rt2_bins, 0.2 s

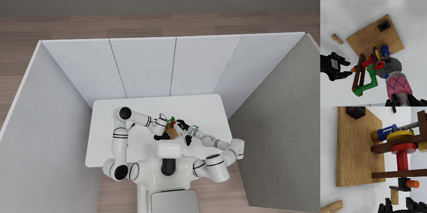R 420 -146 72, 66 50 -56, 52 24 82, 31. L 371 6 249, 49 -6 -87, 9 100 -2, 23. Camera -120 43 1356, 48 -3 -88, -4 -100 1

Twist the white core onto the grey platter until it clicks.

0 128 128 128 128 128 128 123 127 125 125 128 128 128 255
